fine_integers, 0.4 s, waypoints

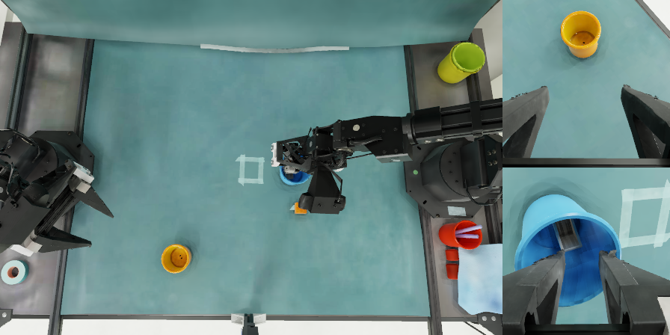R 14 -98 79, -1 28 -96, 1 96 28, 24. L -128 269 213, -38 -57 -73, -81 59 -4, 54. Camera -146 3 788, 21 -1 -98, 1 -100 1
1401,-9751,7878,-127,-30987,-4421,2352,-12829,26858,21339,10892,-21847,4864,5386

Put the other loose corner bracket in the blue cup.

2062,-11490,11883,-1249,-31075,-3625,2230,-15248,33444,17292,7999,-26511,2213,4756
